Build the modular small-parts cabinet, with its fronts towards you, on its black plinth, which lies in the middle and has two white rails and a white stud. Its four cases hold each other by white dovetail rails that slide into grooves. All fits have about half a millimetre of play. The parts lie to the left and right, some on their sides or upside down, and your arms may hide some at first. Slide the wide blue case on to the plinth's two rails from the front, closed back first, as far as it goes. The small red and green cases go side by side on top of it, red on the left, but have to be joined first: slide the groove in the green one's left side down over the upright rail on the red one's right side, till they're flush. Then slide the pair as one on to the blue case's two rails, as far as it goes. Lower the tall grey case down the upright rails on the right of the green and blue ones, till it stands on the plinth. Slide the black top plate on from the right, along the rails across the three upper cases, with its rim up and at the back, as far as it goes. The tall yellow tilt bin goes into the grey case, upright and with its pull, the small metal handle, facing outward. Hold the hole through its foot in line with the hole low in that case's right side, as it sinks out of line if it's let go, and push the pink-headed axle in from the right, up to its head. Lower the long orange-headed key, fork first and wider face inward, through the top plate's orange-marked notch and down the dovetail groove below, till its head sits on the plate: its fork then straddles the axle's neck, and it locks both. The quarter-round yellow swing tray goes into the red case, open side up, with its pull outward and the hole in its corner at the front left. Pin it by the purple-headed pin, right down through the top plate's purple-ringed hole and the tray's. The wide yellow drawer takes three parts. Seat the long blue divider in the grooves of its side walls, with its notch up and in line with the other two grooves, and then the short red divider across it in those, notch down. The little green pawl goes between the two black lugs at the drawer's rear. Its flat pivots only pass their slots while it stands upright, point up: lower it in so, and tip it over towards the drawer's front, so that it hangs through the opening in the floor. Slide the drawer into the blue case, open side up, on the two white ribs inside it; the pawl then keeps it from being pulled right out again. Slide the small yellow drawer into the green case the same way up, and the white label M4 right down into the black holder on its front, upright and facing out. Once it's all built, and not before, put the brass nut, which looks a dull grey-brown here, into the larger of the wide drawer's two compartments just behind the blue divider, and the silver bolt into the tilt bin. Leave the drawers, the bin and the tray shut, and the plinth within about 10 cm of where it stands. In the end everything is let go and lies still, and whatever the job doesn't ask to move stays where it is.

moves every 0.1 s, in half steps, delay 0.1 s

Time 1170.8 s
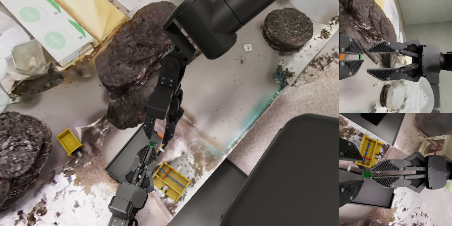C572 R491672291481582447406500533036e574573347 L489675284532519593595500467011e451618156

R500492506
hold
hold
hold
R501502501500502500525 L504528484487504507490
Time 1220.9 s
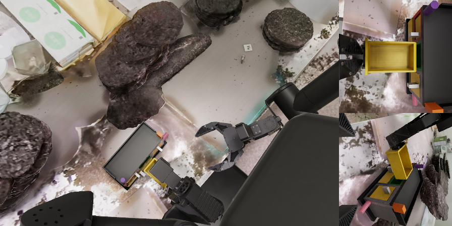C572 R521712285415544472468499595108e621618326 L505712258479596516564501577010e449616228

L489520511
L490514510
L492512509
L493512510
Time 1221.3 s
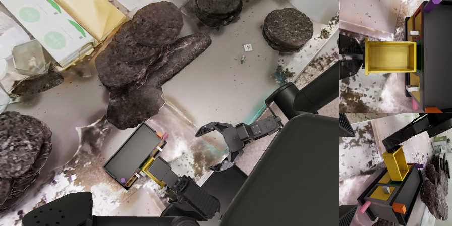C572 R521712285415544472468499595108e621618326 L503715259479596516564501577010e450617227

L492512509
L492512509e497508486
L493508507e497508486
L494504506
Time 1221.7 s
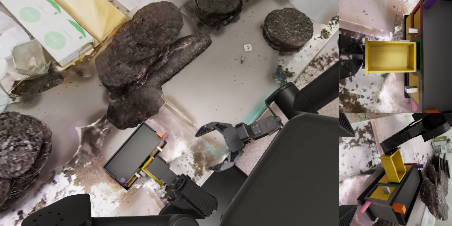C572 R521712285415544472468499595108e621618326 L502718260479596516564501577010e449618226

L497500506
L497500506
L499500504
L499498504
L499498504
L497498506
L497498506
L499498504
L499498504
L499498504
L499498504
L497498506
L494498506
L493500504501500499491
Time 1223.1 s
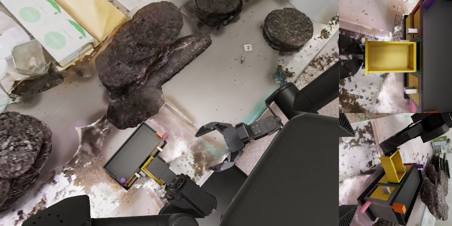C572 R521712285415544472468499595108e621618326 L502717260479596516564501577010e449618225

L494500503
L496498501
hold
hold
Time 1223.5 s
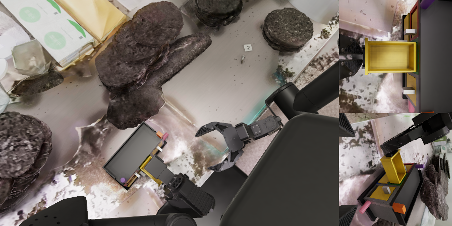C572 R521712285415544472468499595108e621618326 L501717261479596517564500577010e449618224

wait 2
L500500500
L500502500
L499502501
L496502501
L494500503
L493500504
L494500506
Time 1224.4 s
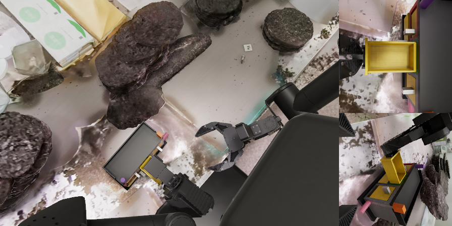C572 R521712285415544472468499595108e621618326 L501717261480597517564500577010e448617224

L493502504
L493502504
L493500504
L496500504
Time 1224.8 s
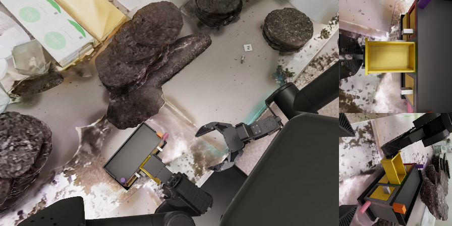C572 R521712285415544472468499595108e621618326 L500718261480597516564500577010e448617224

L497500503
L497500503
L497500503
hold
L497500503
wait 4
L496500504500500500508
L493500507
L492500509
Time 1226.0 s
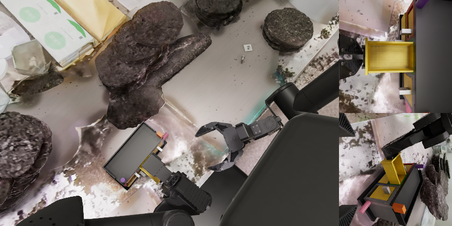C572 R521712285415544472468499595108e621618326 L499718262479596516564500577010e448616224

L493500507
L489500509
L486500512
L485500513
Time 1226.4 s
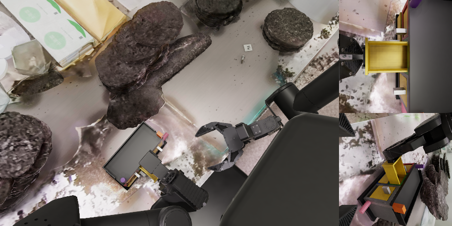C572 R521712285415544472468499595108e621618326 L497718264479596516564500577010e447615224

L486500512
L490500507
L492500506e496502487
L492500506e496502487
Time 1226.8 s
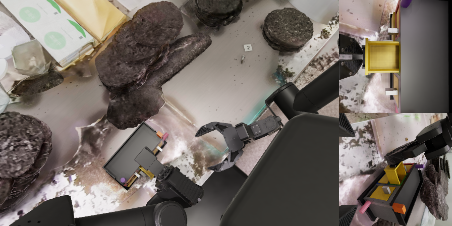C572 R521712285415544472468499595108e621618326 L494718266479596517564500577010e446614223

L492500509
L493502507
L489500509
L492500506
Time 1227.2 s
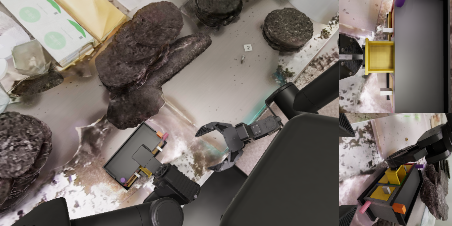C572 R521712285415544472468499595108e621618326 L493718268479596516564500577010e445613222

L497500503
hold
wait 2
L493500504
L485500513
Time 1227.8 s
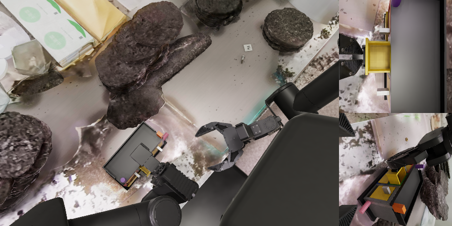C572 R521712285415544472468499595108e621618326 L492718269480597516564500577010e444612222

L478500520
L478500520
L486500512
L487498510
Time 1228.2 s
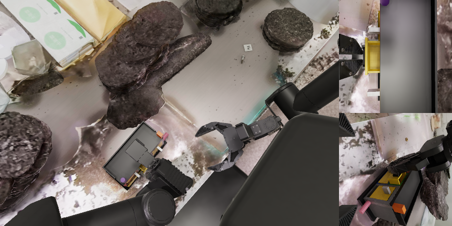C572 R521712285415544472468499595108e621618326 L488718272479596516564501577010e443611222

L489498509501500501500
L486500512e498504493
L492500509e498504493
L492500509
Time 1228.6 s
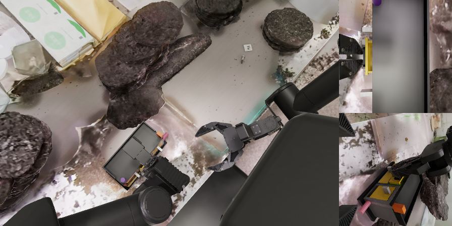C572 R521712285415544472468499595108e621618326 L486718274479596517564500577010e443611221

L490500507
L490500507
L494500506
L497500503
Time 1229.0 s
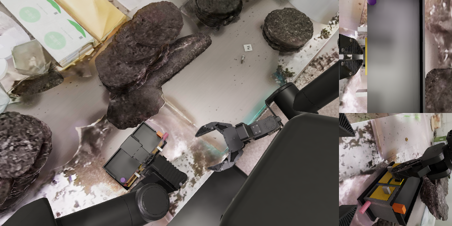C572 R521712285415544472468499595108e621618326 L485718274479596517564501577010e443610221

L497500503
L497500503
L497500503
L497500503
L497500503
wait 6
L497500503501500501514
L497500503501500501508
L501500496499500499505
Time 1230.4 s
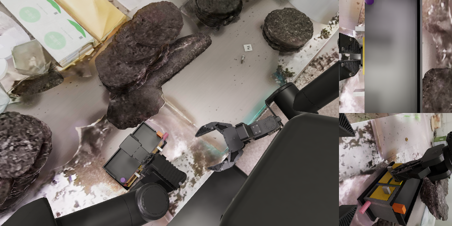C572 R521712285415544472468499595108e621618326 L484718275478596518564500577018e443610221

L503500494
L501500496
L501500496
L504492493
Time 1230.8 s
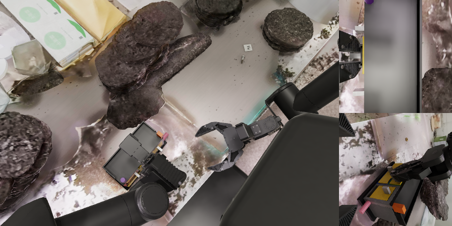C572 R521712285415544472468499595108e621618326 L484717275479596517564500577018e442610221

L506482491
L513456487
L518434484
L515456490
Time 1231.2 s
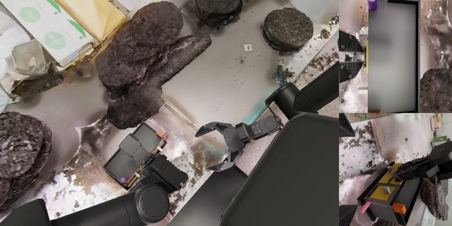C572 R521712285415544472468499595108e621618326 L486710274478596517563501578018e441608220

L507486496
L503500494
L503500494
L504500493
L504500493
L504500493
L504500493
L504500493
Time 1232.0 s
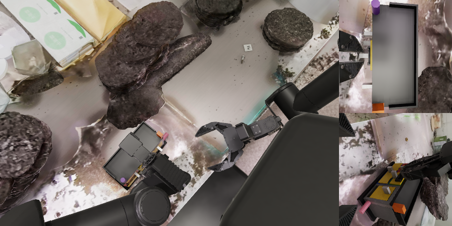C572 R521712285415544472468499595108e621618326 L486708274479596518563500577018e440606220

L503500494
L501502496
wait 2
R516504527501502493490 L501474499503492497505
R531508552501502487490 L506448500507484493505
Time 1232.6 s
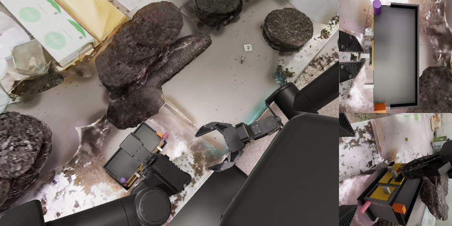C572 R522712286416546472469500595107e622617326 L486706273479596517562500579019e440605219

R536510569504502484491 L509434506510482490500
R519504544504502490500 L506460503506490494500
R516502544504502490488 L506460503506490494506
R526506553504502487490 L507446501507484490506
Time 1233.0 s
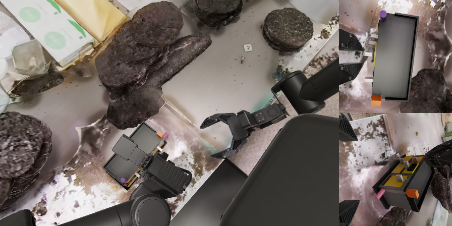C572 R528714295420554473470502595096e625610328 L487696273482596520553493584024e438603215

R534508572505502486492 L509434506508482489505
R518502542503502491500 L504460504506490494500e493478502
R518502545504502490489 L506460506506490494506e494476506
R526506553503502486489 L506446503507486493506
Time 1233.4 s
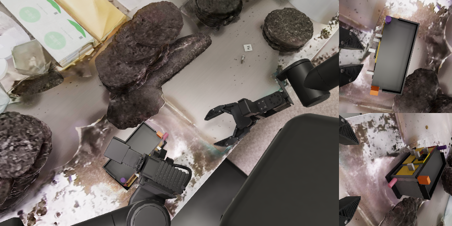C572 R534716305425562475471503596086e626605330 L488686274485596522543486589029e436601213

R532508573505502486491 L509434506510484490500
R518502545504502493500 L506458503506490494500
R521504548504502490489 L506458503506490494506e497478506
R528508555503502486489 L507446504508484491506e496474507
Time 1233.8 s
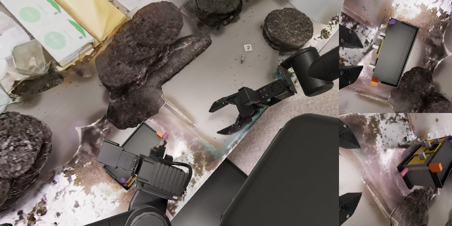C572 R540718315431568477472504596075e628600330 L489676274488596524533481592035e435598212

R531506572505502486492 L509432508511484491500
R518504548504502490500 L507458504506490494500
R519504549504502490494 L506458503506490494506
R526506556504502487494 L506446503507484490506
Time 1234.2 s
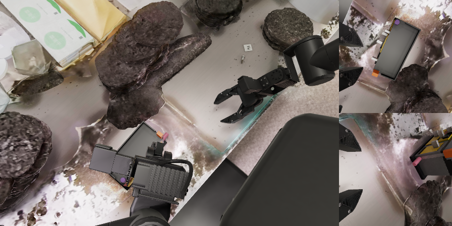C572 R545719325437575479473505596067e628597331 L490666275490595528522474594040e435594213

R534508574507504484500 L509434506510484490505e499472513
R519502546504502490500 L506460503506490494500e500470517
R519502546504502490500 L507456507507492496506
R528506558503502486500 L507444504508484491506
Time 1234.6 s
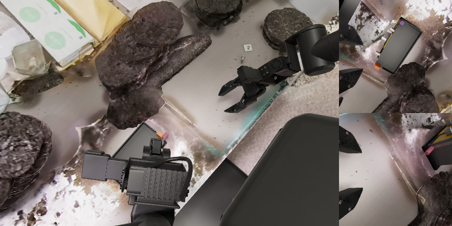C572 R551721335444581481475505597063e629595332 L491656275492595531511469595046e435590215

R534506574504502484500 L510432507510482490500
R516502549506502491500 L509458506506492494500
R518504548506502491500 L504484504
R528506555504502487500 Le500486503
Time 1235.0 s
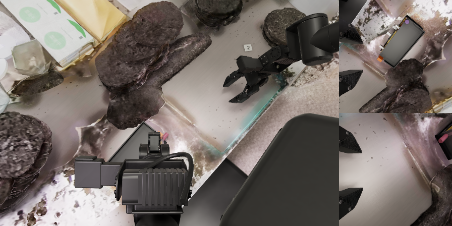C572 R557723345452586483476506597063e628594332 L492648276494593535502465594050e435587217

R532506573507504484500 Le500484506
R516502546503502491500 L500494503
R515502545503502491500 L501498501
R526508556504502487500
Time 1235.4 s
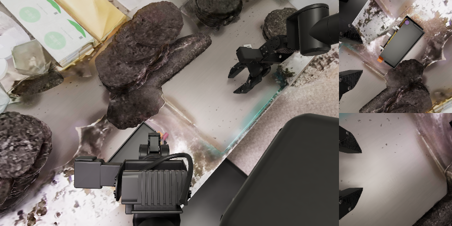C572 R563725355459590486478506597063e627594333 L492648276494594535502465594050e435586217

R531506572508504486500
R518502545506502491500
R516502544503502491500
R526508556504502487500
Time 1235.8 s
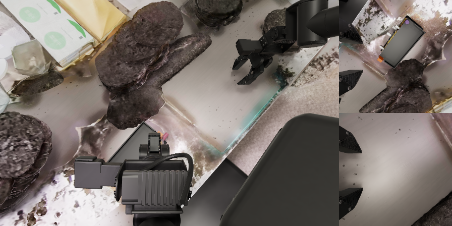C572 R568726365467594489480505598063e625596334 L492648276494593535502465594050e435586217

R531508572507504484500
R516502544504502490500e482502510
R515502545504502493500e480502512
R528506558504502487500
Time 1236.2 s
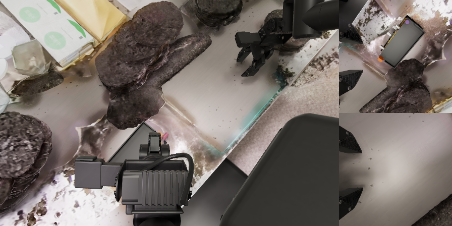C572 R574728375475597492482504598063e622598335 L492648276494593535502465594050e435586217

R534506569507504484500
R518504542504502490500
R519504541503502491500
R529508556504504487500
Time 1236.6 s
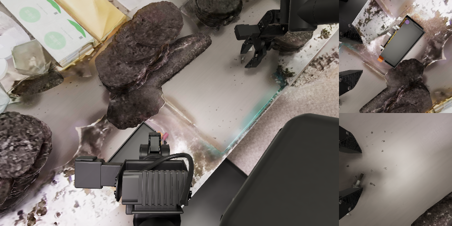C572 R579729385484599494484503599063e617600337 L492648276494593535502465594050e435586217

R534508563505504486500
R518504542504502490500
R515504534503502491500
R519504532503502491500
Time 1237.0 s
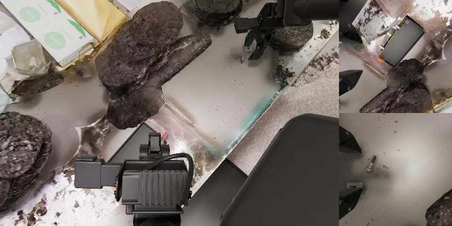C572 R584730395492600497486502599063e612604338 L492648276494593535502465594050e435586217

R519504532504502493500
R513502527503500494500
R509502520501500496500
R506502517501502496500
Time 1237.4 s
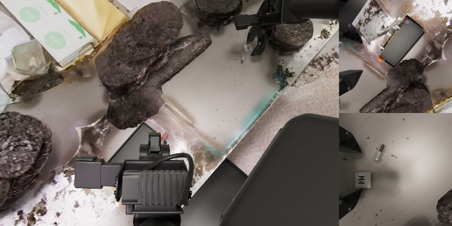C572 R587731400496600499487500599063e608607339 L492648276494593535502465594050e435586217

R509502514
R506502514500500497500
R510500515501500496500
R506502514
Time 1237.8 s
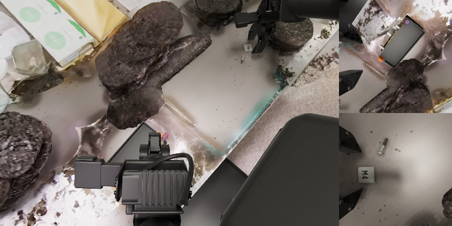C572 R589732403499600500487500599063e605609339 L492648276494593535502465594050e435586217

R503500508
hold
hold
hold
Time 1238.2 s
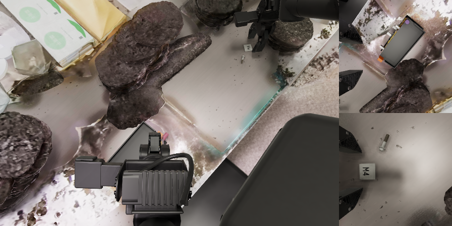C572 R589732404499600500487500599063e604610339 L492648276494593535502465594050e435586217

R501508499500500497487
R501514499500500497487
R500516497500500500491
R504510496
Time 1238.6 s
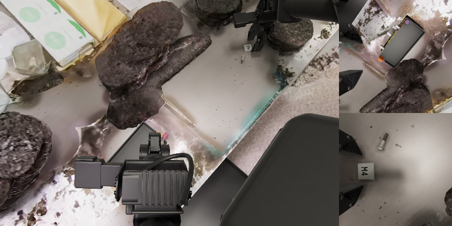C572 R589734404500600500487500599051e602611339 L492648276494593535502465594050e435586217

R504512496
R501514499
R499516499
R500508500500500500460
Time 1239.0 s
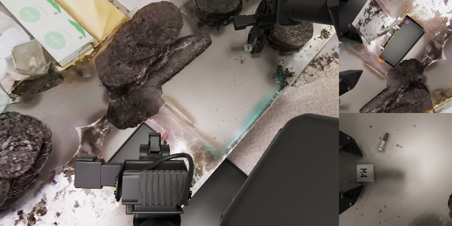C572 R589736403500600500487500599051e601613338 L492648276494593535502465594050e435586217

R500502500500500500460
R500500500500500500460
R500500500500500500470
R500500500500500500470
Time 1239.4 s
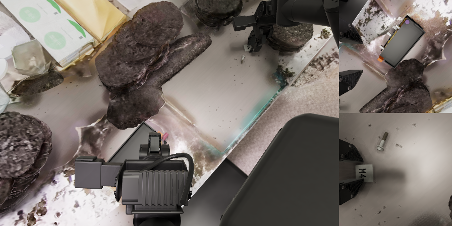C572 R589736403500600500487500599030e602613338 L492648276494593535502465594050e435587217

R500500500500500500470
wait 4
R494476492500500503490 L497528511
R488450486500500506490 L496556521
R484440490500500508490 L495562520
R479438485502500510490 L496560518
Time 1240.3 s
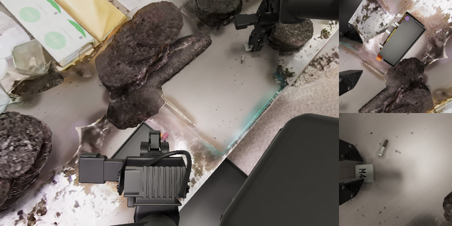C572 R588729401498600499487500599030e609605339 L492656279494593535503465594050e435590217

R473436479502498510490 L495560520
R473432476500498511490 L496562518
R479454488500498508490 L497542511
R481454488502500507490 L497518503
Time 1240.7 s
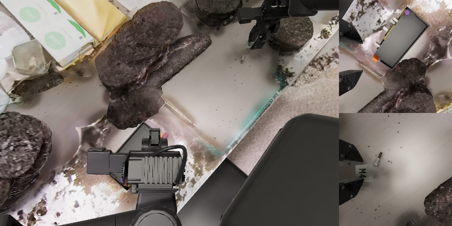C572 R584718396491600500486499599030e619595337 L491666283494594535503465594050e436596217

R478444479502500510490
R474432478502498513490 Le501514496
R484454488502498507490 Le503516494
R480454486502500507490
